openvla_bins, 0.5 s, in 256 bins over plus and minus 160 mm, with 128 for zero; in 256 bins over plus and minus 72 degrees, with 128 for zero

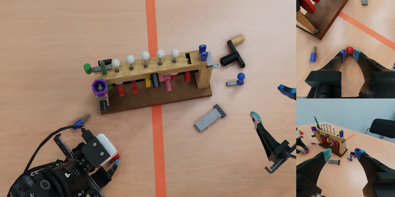R 204 9 794, -66 -68 32, 74 -65 13, 59. L -72 115 908, 56 -21 80, 62 75 -23, 17. Camera 918, 0 -30 -95

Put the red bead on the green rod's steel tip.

128 128 128 128 128 128 167 129 127 128 128 128 128 100
